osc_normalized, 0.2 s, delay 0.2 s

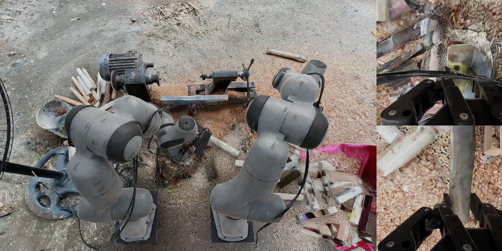R 472 -566 174, -19 2 -98, 7 100 0, 32. L 311 -20 94, 1 0 -100, -89 46 0, 25. Camera -35 -33 1245, 38 0 -92, -1 -100 -1

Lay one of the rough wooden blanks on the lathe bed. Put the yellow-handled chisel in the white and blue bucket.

[0.032, 0.138, 0.293, 0.015, -0.025, 0.003, 0.99, -0.023, 0.217, 0.166, -0.013, 0.000, -0.226, 0.99]
